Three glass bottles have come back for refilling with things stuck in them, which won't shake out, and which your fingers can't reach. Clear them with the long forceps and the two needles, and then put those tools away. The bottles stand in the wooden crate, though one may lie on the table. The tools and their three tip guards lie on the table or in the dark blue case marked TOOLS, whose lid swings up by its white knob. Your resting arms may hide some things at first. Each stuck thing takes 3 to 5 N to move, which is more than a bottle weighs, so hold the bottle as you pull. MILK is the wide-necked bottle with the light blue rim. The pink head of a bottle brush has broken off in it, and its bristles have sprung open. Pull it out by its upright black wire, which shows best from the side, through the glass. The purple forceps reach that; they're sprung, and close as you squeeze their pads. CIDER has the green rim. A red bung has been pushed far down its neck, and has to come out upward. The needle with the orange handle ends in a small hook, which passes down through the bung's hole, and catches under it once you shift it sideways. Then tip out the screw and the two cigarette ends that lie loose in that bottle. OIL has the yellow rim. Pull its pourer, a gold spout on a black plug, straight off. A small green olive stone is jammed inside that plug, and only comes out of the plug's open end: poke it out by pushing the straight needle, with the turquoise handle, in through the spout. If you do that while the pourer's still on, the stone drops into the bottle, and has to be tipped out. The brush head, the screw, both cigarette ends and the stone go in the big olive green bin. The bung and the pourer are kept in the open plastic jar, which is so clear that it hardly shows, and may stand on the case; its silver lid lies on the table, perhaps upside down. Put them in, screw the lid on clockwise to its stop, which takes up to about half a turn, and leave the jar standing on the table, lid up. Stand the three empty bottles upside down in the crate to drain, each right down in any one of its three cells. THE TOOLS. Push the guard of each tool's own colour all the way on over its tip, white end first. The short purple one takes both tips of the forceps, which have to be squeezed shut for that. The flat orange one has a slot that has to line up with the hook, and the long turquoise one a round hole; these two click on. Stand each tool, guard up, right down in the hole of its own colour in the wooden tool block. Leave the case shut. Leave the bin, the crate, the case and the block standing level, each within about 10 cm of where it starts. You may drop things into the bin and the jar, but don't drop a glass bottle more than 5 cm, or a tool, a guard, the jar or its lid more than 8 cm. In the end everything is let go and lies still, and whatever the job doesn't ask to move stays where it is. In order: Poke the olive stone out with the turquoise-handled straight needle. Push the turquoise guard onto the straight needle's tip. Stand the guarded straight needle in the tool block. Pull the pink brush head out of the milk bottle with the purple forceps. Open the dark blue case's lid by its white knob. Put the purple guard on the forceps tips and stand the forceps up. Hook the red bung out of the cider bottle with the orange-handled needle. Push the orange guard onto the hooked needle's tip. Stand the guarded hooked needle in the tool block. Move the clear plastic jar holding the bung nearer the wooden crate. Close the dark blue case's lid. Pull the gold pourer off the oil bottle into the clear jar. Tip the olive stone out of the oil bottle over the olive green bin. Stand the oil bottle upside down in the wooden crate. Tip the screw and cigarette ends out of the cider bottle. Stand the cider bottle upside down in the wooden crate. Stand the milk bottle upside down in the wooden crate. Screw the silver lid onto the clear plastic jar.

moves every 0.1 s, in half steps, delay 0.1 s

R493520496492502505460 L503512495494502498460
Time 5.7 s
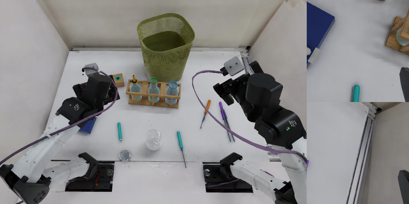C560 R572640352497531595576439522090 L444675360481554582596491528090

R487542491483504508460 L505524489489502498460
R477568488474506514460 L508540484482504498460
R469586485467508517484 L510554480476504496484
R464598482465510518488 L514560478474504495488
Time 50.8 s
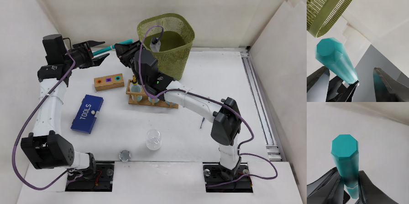C560 R465639394461494592532593520014 L451646395552537577473422556040

hold
L500500500500498500460
L500500500500500500460
L500500500500500500474
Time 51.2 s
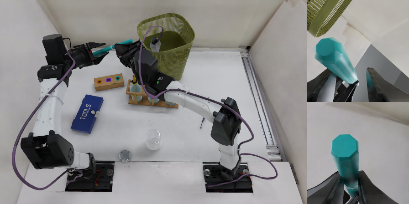C560 R465639394461494592531593520014 L451646394553537576472422557014

R497506501 L496498502501498503487
R497506501 L496498502501498503487
R498506499 L496498502501498503487
R497506501 L496498502
R497504501 L496498502
R499504502 L496498502
R499504502
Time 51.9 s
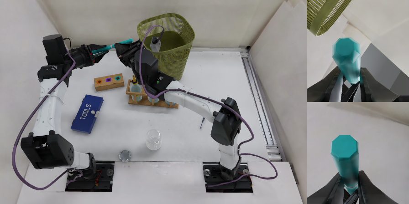C560 R465639394461494592532593520014 L451646394553537576473422557014

R499504502
L499496502
L497494501
L499494502
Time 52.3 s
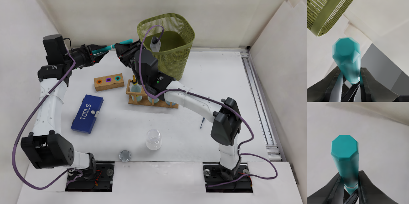C560 R465639394461494592532593519014 L451646394553538576473422557014

L497494501
L499496502
hold
R498504499
R498504499
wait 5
R499504502
R499504502
R500504500
R500504500
R498504499
R500504500
R500504500
R499504502500500500520
R500504500500500500520
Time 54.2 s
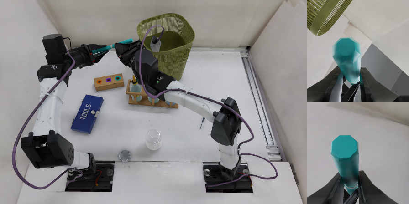C560 R465639394461494592532593520015 L451646394553537576473422557014

R500504500500500500519
L506498494
L510498492501506496490
L510498492501506496490
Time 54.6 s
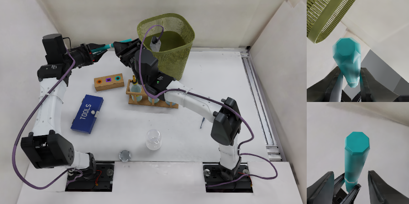C560 R465639394461494592533592520033 L450646396549538578473421555014

L510498492498506496490
L509500489498506496490
L508502491498506496490
L505502492
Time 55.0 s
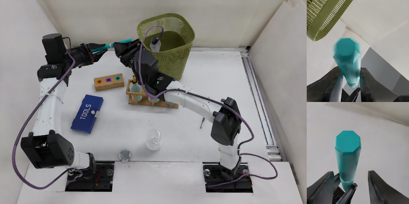C560 R465640394461494592533592520033 L450645395551537578473421555014

L503504495
R502500487 L501506496
R503502473 L499506497
R510500463 L498506499
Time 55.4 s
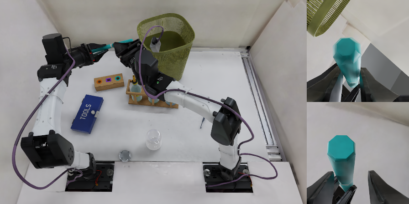C560 R465641394461494592532592520033 L451645395552537577473422556014

R515490455 L498504499
R518486454
R522478462
R525466469
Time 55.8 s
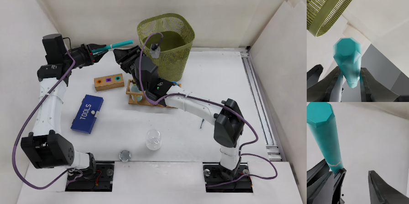C560 R465645389459497591534592519034 L451646395552537577473422557014

R525460469504502505500
R525458469505502508500
R523458468505502508500
R520460470505502508500
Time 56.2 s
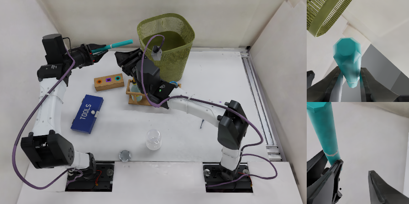C560 R467645386459497591534592519034 L451645395552537577472422556014

R516460475506504506500
R515462481504504505500
R514464485504504505500
R515464488504502505500
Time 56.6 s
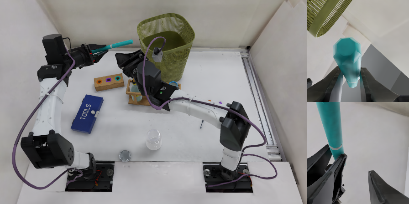C560 R467645385459496591534592519034 L451646395552537577472422557014

R515464488504502505500
R515466488504502505500
R515468488504502505500
R509478489
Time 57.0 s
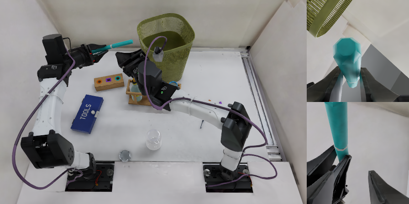C560 R469641384460494591532593520034 L451646395552537577472422556014

R503492495
R497506501
R495514504
R495514504
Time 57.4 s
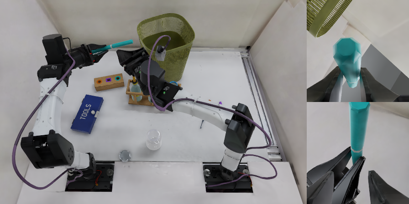C560 R470639383460493591531593521034 L451646395552537577472422557014

R495514504
R495514504
R495512504
R495512504
R495510504
R495510504
R495510504
R496510502
R498506503
hold
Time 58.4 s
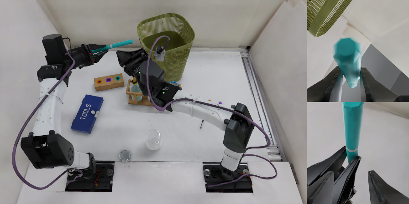C560 R469640383460493591531593520034 L451646395552537577472422556014

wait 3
R514518500495498490500 L497508505503498509490
R530538498489494481500 L495514508507496519490
R551558495484490470500 L490520512511494531490
R571560486480486465500 L487524513516496541490
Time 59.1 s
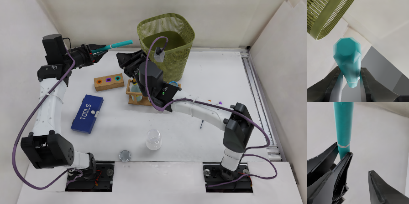C560 R469647383458501591538591517034 L450647395549538578475420555014

R596544481480484465500 L481528514518496550490
R605534475481482466500 L481532514520498554490
R610544471479480463500 L481534514520498558490
R611560469477480459500 L482536512520500561490
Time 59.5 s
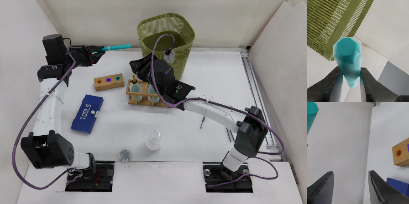C560 R484655383455518588553584510034 L446651397538542582491413548014

R613576469473478456500 L480534513522500565490
R617586466472478455500 L480532513523502567490
R621586464472478455500 L477530514522502569490
R622582463472478455500 L479528515521502571490
